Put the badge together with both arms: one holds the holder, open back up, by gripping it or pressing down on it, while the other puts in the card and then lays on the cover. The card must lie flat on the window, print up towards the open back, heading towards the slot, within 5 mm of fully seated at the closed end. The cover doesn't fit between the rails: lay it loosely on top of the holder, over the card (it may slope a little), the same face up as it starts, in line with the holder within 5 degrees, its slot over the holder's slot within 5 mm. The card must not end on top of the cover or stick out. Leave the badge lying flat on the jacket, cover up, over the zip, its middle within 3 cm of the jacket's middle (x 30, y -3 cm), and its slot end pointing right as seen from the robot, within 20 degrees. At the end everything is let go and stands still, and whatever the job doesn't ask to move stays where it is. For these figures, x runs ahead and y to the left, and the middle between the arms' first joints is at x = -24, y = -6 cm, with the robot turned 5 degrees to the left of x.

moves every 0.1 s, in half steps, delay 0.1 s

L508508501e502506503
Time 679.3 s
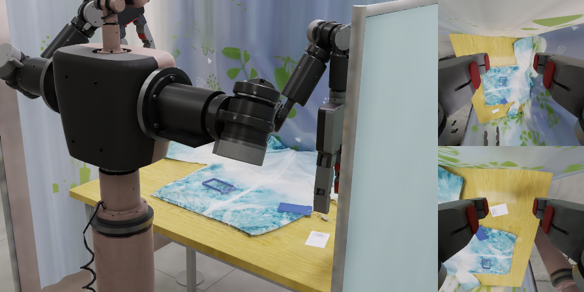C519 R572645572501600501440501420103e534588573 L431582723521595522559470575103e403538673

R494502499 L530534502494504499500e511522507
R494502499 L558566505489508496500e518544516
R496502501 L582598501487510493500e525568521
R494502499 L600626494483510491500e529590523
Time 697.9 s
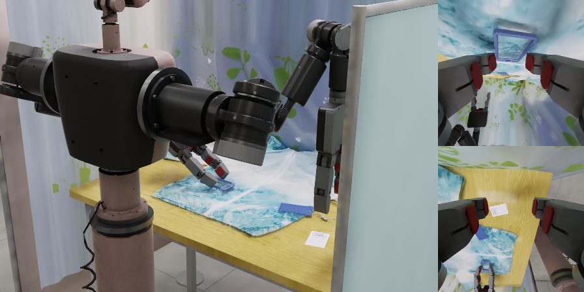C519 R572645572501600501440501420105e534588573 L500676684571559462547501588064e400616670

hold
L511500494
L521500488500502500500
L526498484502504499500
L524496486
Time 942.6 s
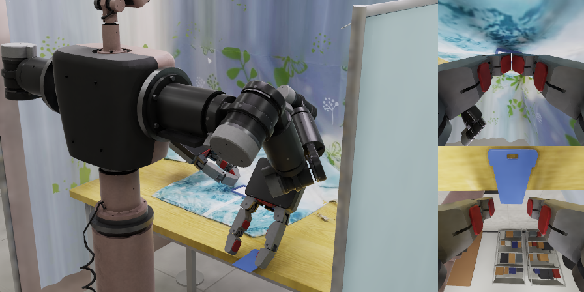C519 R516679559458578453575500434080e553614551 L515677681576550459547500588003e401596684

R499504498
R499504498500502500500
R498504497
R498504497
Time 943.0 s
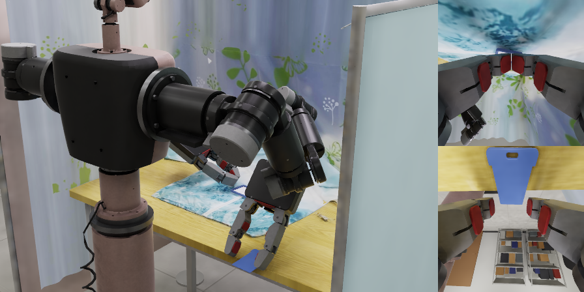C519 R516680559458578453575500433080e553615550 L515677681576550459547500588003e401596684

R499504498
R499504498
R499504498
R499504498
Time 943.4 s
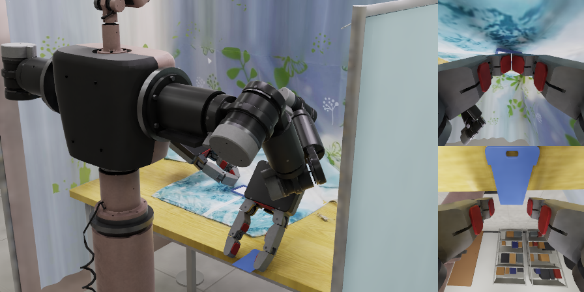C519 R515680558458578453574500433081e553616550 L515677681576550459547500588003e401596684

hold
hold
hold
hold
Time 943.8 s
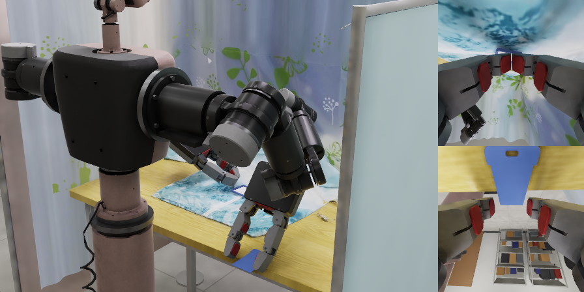C519 R515681558458578453574500433080e553616549 L515677681576550459547500588003e401596684

hold
hold
hold
hold
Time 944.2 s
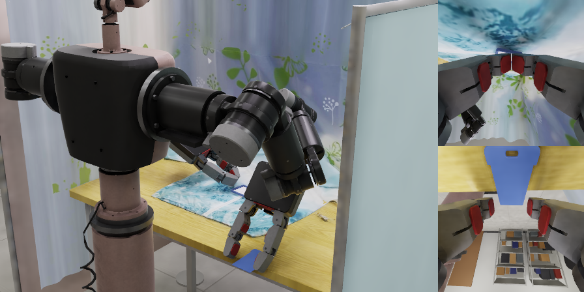C519 R515681558458578453574500433080e553616549 L515677681576550459547500588003e401596684

hold
hold
hold
hold
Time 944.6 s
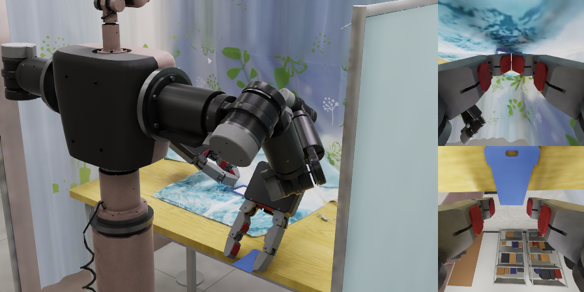C519 R515681558458578453574500433080e553616549 L515677681576550459547500588003e401596684

hold
hold
hold
hold
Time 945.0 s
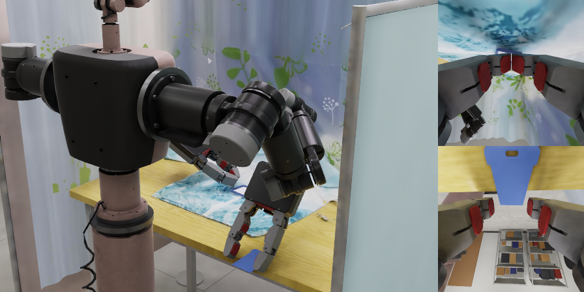C519 R515681558458578453574500433081e553616549 L515677681576550459547500588003e401596684

hold
hold
hold
hold
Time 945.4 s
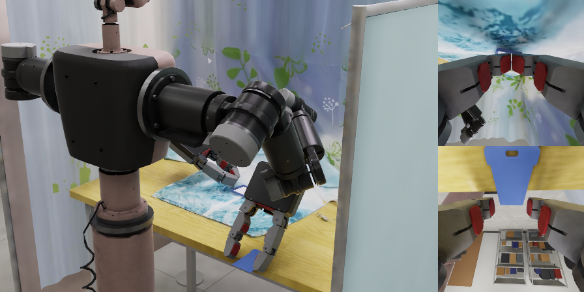C519 R515681558458578453574500433081e553616549 L515677681576550459547500588003e401596684

hold
hold
hold
hold
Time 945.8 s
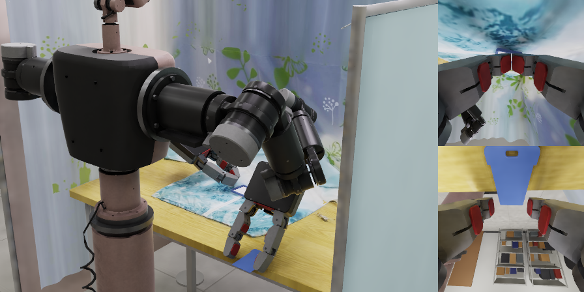C519 R515681558458578453574500433080e553616549 L515677681576550459547500588003e401596684

hold
hold
hold
hold
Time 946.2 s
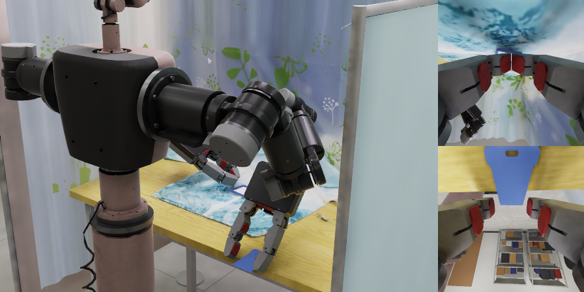C519 R515681558458578453574500433080e553616549 L515677681576550459547500588003e401596684

hold
hold
hold
hold
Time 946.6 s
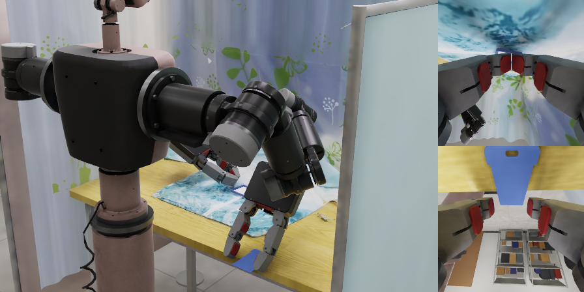C519 R515681558458578453574500433081e553616549 L515677681576550459547500588003e401596684

hold
hold
hold
hold
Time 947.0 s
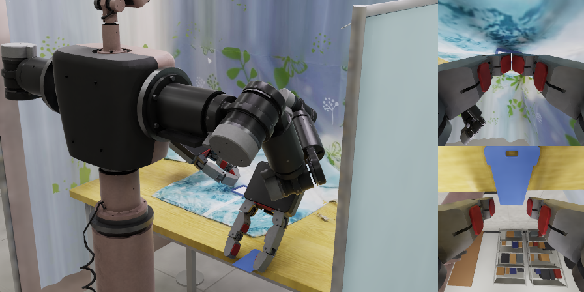C519 R515681558458578453574500433080e553616549 L515677681576550459547500588003e401596684

hold
hold
hold
hold
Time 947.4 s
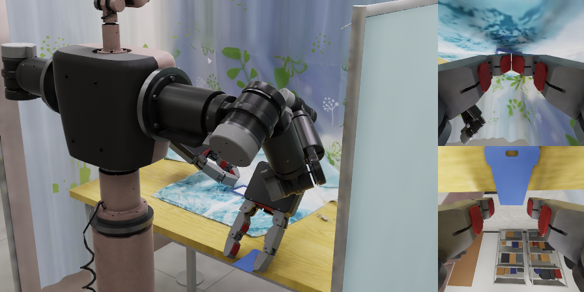C519 R515681558458578453574500433080e553616549 L515677681576550459547500588003e401596684

hold
hold
hold
hold
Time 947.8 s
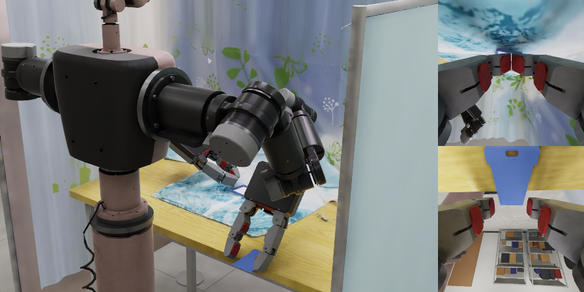C519 R515681558458578453574500433080e553616549 L515677681576550459547500588003e401596684

R500502500500502500494
R500504500500502500492
R500504500
R502504499
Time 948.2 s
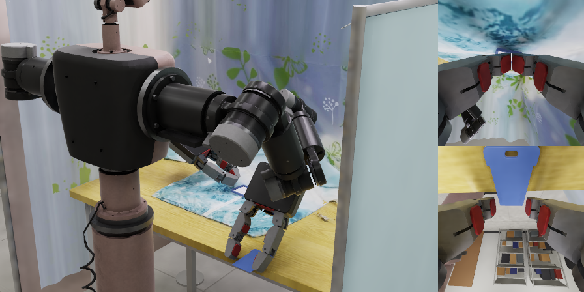C519 R515681558458578454574500433073e553616549 L515677681576550459547500588003e401596684

R499506498
R499506498
R500504500
R500504500
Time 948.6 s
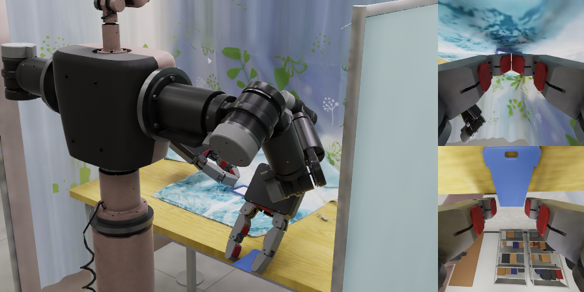C519 R515682558458578454574500432071e553617549 L515677681576550459547500588003e401596684

R500506500
R500506500
hold
hold
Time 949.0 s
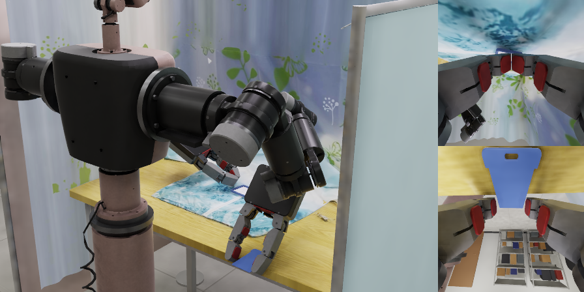C519 R515683558458578454574500432073e553617548 L515677681576550459547500588003e401596684

hold
hold
hold
hold
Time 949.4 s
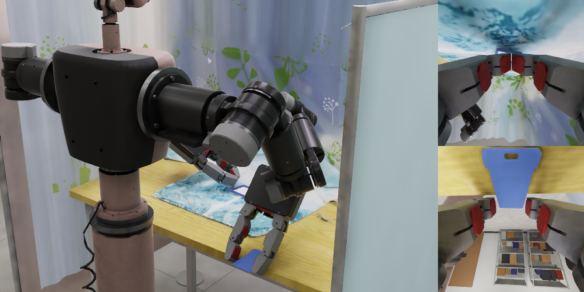C519 R515683558458578454574500432071e553617548 L515677681576550459547500588003e401596684

hold
hold
hold
hold
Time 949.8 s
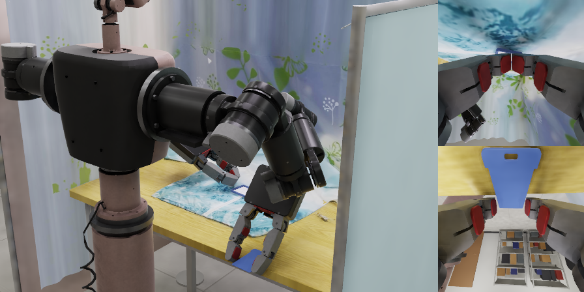C519 R515683558458578454574500432072e553617548 L515677681576550459547500588003e401596684

hold
hold
hold
hold
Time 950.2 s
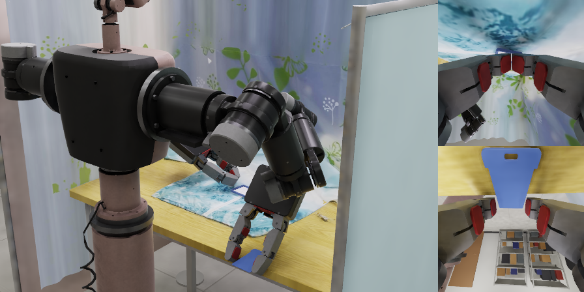C519 R515683558458578454574500432073e553617548 L515677681576550459547500588003e401596684

hold
R500500500500500500487
R500500500500500500487
hold
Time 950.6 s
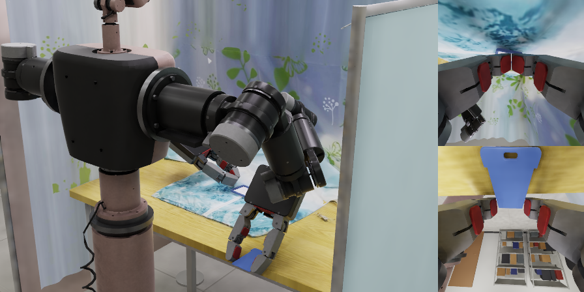C519 R515683558458578454574500432057e553617548 L515677681576550459547500588003e401596684

R500500500500500500505
hold
hold
R500500500500500500507
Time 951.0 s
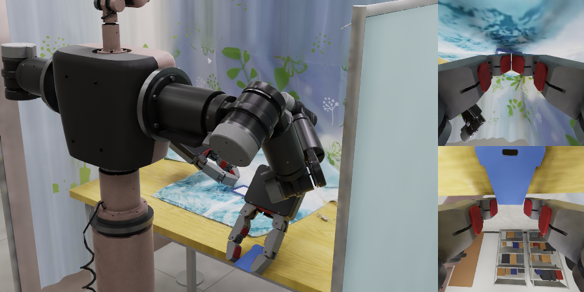C519 R515683558458578454574500432058e553617548 L515677681576550459547500588003e401596684

hold
hold
hold
hold
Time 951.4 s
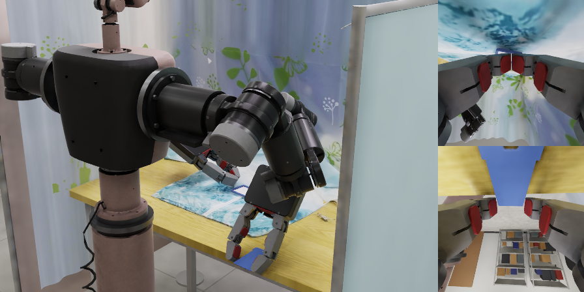C519 R515683558458578454574500432058e553617548 L515677681576550459547500588003e401596684

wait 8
R500496500
R500494500
R501492502
R501490502
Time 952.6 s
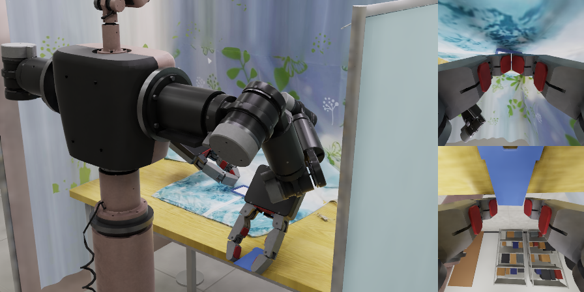C519 R515683558458578453574500433058e553617548 L515677681576550459547500588003e401596684

R504484505
R505482506
R502490506
hold
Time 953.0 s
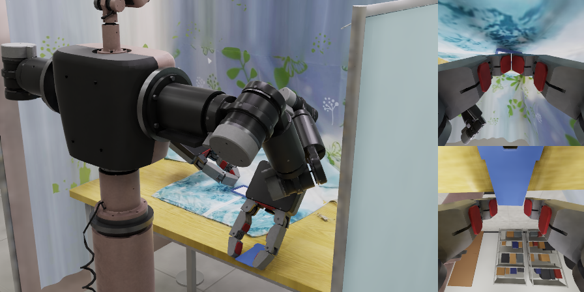C519 R516680558458578453574500433058e554615550 L515677681576550459547500588003e401596684

hold
hold
R506478511
R510456523
R513440533
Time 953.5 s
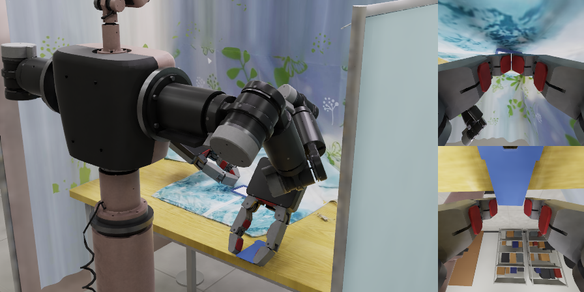C519 R517677560458578453574500433058e554613552 L515677681576550459547500588003e401596684

R517432538
R510460523
R501488507
hold
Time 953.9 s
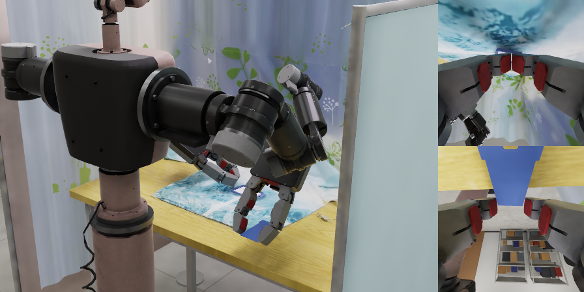C519 R520667566458578454574500432058e555604557 L515677681576550459547500588003e401596684

hold
R497502512502506499500e500500500
R491506546504520499500e497500502
R483508588510540500500e494498505
R483504626514556499500e491500505
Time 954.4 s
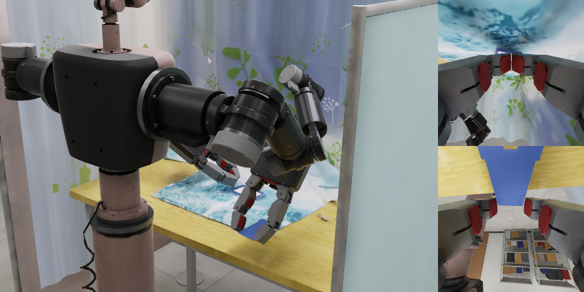C519 R518668572453579461566501425058e554604558 L515677681576550459547500588003e401596684

R494502656514568502500e488500507
R507496673512580506500e483498508
R525492679509586508500e481502508
R543492673506586511500e479500509
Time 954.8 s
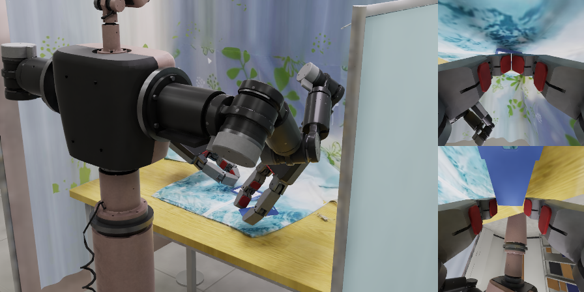C519 R518668607441581499516510402058e551604559 L515677681576550459547500588003e401596684

R559496655503584513500e476500511
R567502633500578516500e475500510
R566508609497570518500e476498511
R560514582494560518500e477498510
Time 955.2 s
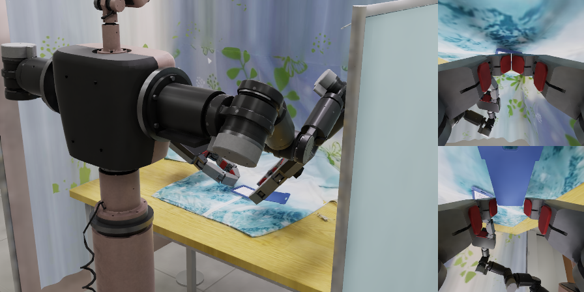C519 R532668639444575536455510411058e547604561 L515677681576550459547500588003e401596684

R546518558494548515500e479500509
R533516538496534511500e482502507
R516510520498520507500e491500505
R505504506498508504500e497498502
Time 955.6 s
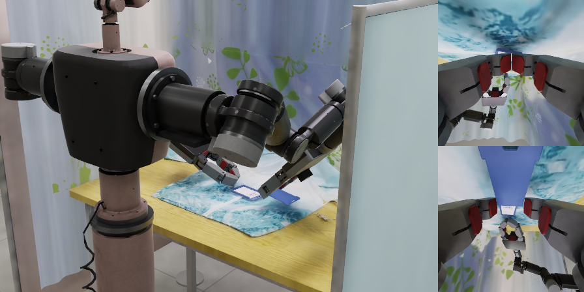C519 R541671650451571551429501430058e543604563 L515677681576550459547500588003e401596684

hold
hold
hold
hold
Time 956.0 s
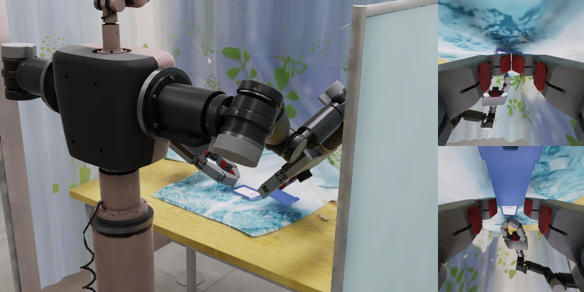C519 R541672651451571551428500431058e542604563 L515677681576550459547500588003e401596684

L502502499
L504502499
L504502499
L506500501
L506500501
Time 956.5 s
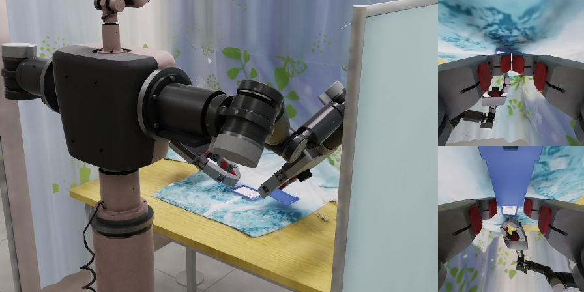C519 R541672651451571551428500431058e542604563 L516677681576550459547500588003e401598683

L504502499
hold
hold
hold
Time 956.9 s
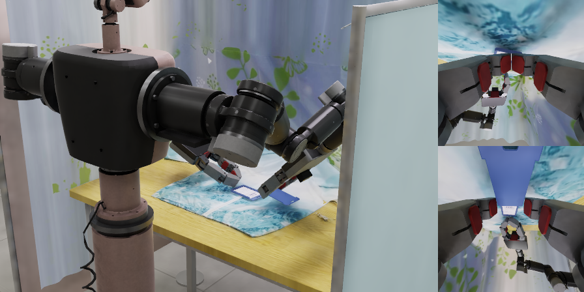C519 R541671651451571551428500431058e542604563 L517677681576550459547500588003e401600682

hold
hold
hold
hold
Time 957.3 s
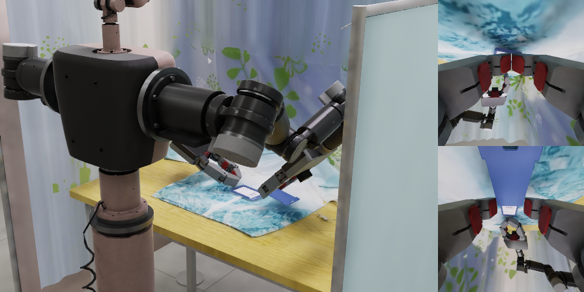C519 R541671651451571551428500431058e542604563 L517677681576550459547500588003e401600681

L502502499
hold
L501502502
L501504502
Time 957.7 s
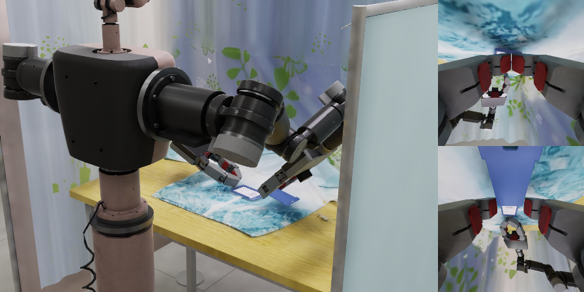C519 R541671651451571551428500431058e542604563 L517678680576550459547500588003e401601681

hold
hold
L500502500
L500504500
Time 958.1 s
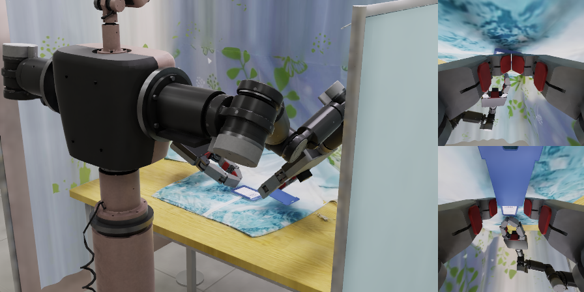C519 R541671651451571551428500431058e542604563 L517678680576550459547500588003e402602681

L500500500
hold
hold
hold
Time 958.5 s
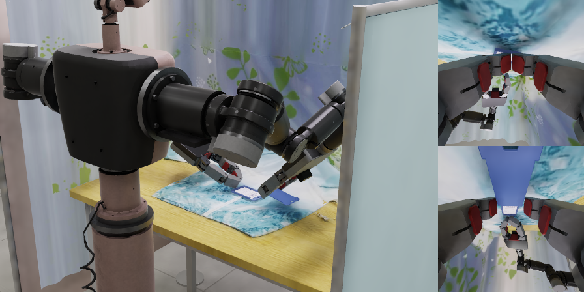C519 R541671651451571551428500431058e542604563 L518678680576550459548500588003e402602681

R492500509
R484502518
R481504521
R481504521
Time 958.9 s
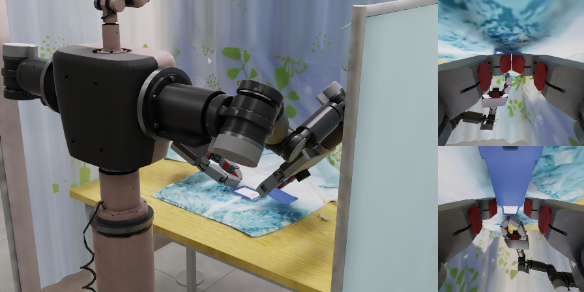C519 R540672653452571552427500432058e541604564 L518678679576550459548499588003e402602680

R479504519500500497500
R481504521e485508504
R479502522500502500500
R486504511
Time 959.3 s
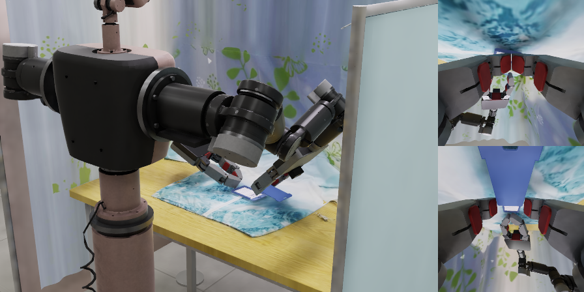C519 R536672658453571552427501432058e539603565 L518678679576550459548500588003e402602680

R483504514
R482504519
R479504519
R479504519
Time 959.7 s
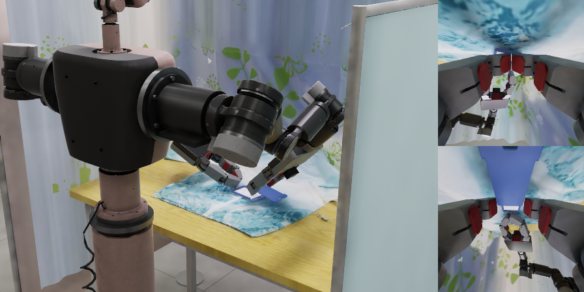C519 R532673661453571552426501432058e537604566 L518678679576550459548500588003e402602680

R481504521e497508500
R481504521500502500500e499510498
R482506517
R486504511
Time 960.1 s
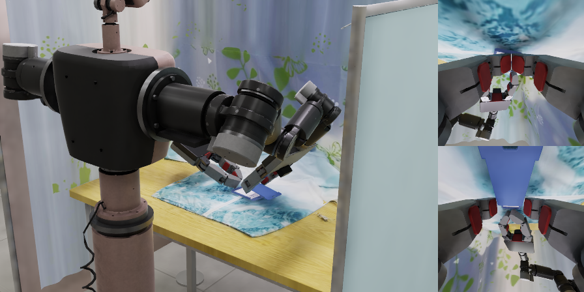C519 R529674666453571553426501433058e537604566 L518678679576550459548500588003e402602680

R486504511
R487504513
R487504513
R489504512
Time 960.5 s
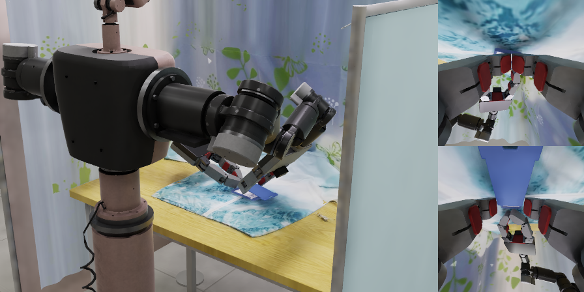C519 R526675669454571553426501433058e536603567 L518678679576550459548500588003e402602680

R490504510e508508497
R490502510e509510495
R494506505
R494506505
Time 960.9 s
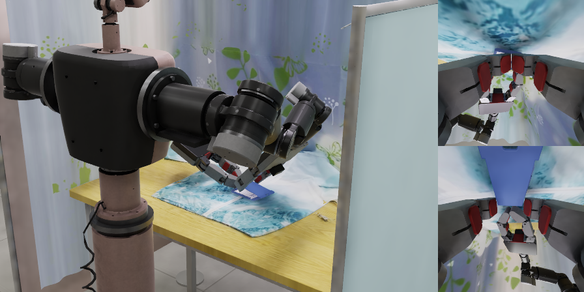C519 R524675671453571553426501433058e537603567 L518678679576550459548500588003e402602680

R492502506
R495502507
R495502507
R495500504e506508495
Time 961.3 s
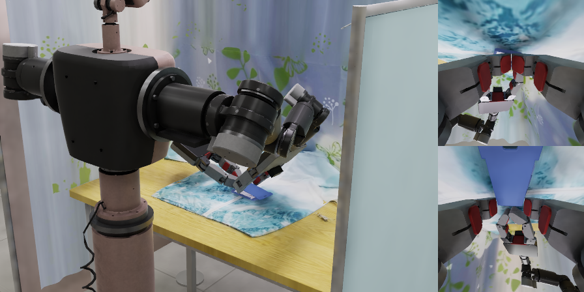C519 R523676672453571552426500433058e537602567 L518678679576550459548500588003e402602680

R495502504e508512494
R497506502
R498504501
R497500502
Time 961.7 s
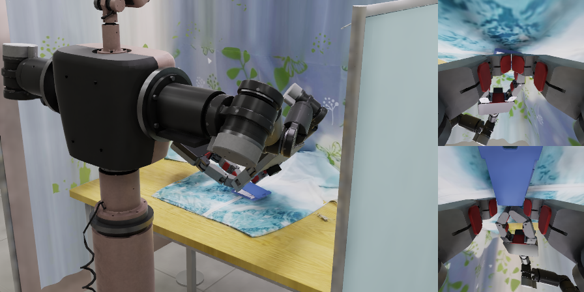C519 R521676673453571553426501433058e539602567 L518678679576550459548500588003e402602680

R495500504
R495502504
R497502502e508508494
R497500502e511508494
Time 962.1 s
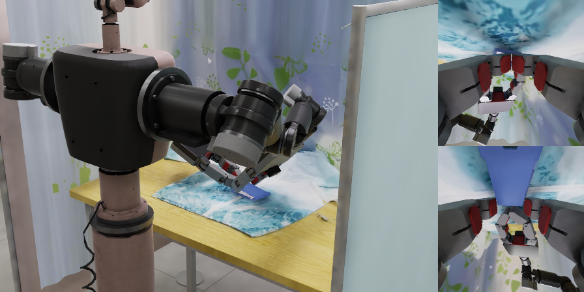C519 R521676674453571552426501433058e539602567 L518678679576550459548500588003e402602680

R500504503499502498500
R497504502
R497502502
R497500502
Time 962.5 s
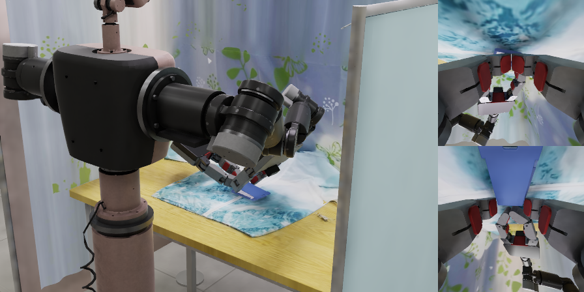C519 R521677675454572553425501434058e540603567 L518678679576550459548500588003e402602680

hold
Re510500497
Re510500497
hold
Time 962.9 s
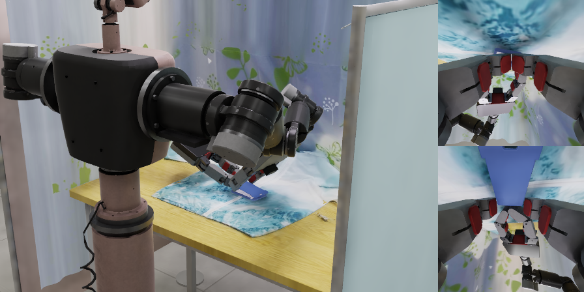C519 R519676675454571553425501433058e540603567 L518678679576550459548500588003e402602680

hold
hold
hold
hold
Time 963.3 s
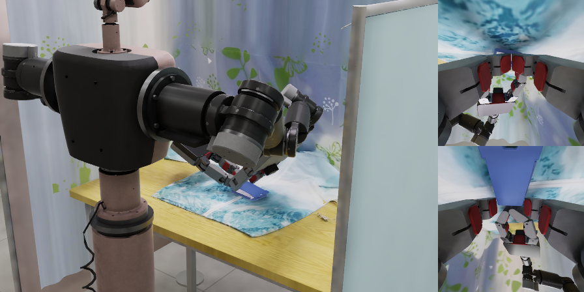C519 R520676675454571553425501434058e540603566 L518678679576550459548500588003e402602680

hold
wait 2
R498500501
R498502504
R497502505
